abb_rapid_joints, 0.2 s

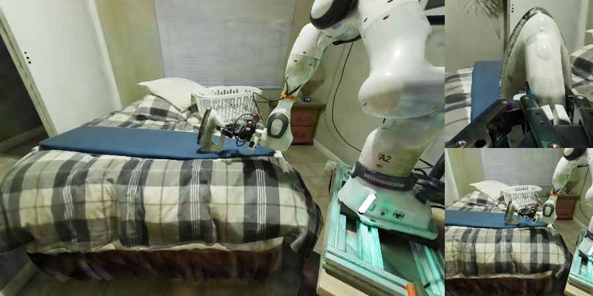R joints -47 41 19 -135 136 97 -5, 614 -108 179, 98 19 9, 19 -98 1, 33. Camera 150 585 493, 48 -74 -46, -84 -55 1
MoveAbsJ [-47.2,40.9,19.5,-135.1,135.7,96.5,-5.4], vmax, fine, tool0;
g_MoveTo 32.6;

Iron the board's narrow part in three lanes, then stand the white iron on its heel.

MoveAbsJ [-47.0,41.2,19.2,-134.5,135.6,96.1,-5.0], vmax, fine, tool0;
g_MoveTo 73.5;
